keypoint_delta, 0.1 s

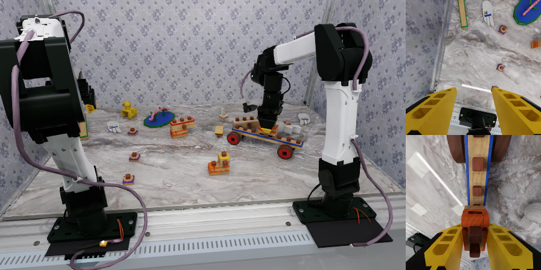R 232 419 779, 2 100 -5, 49 4 87, 31. L -358 294 647, -11 93 35, 95 -1 30, 58. Camera 510, 0 50 87, 100 0 0

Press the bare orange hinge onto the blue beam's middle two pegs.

R501494498509502539478499484 L500500500
